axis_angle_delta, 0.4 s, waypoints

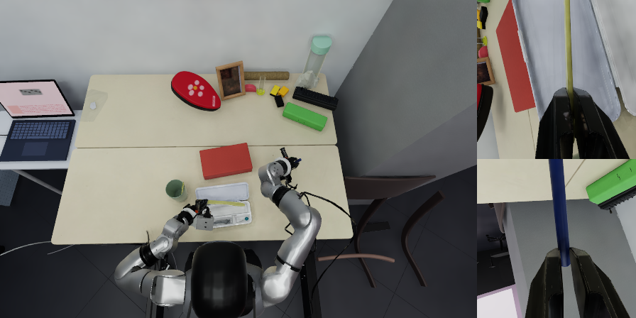R 390 -241 179, 44 -65 -62, 89 39 22, 8. L 263 78 93, 64 -48 -60, -62 14 -77, 3. Camera 73 -30 1009, 36 -1 -93, 1 -100 1

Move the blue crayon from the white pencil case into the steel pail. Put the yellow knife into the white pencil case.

right position: 0.0 0.0 0.1; rotation: -0.11 -0.48 -0.87 0.3; gripper: 0.0
left position: -1.6 -0.5 -2.3; rotation: -0.42 0.53 0.73 7.6; gripper: 0.0
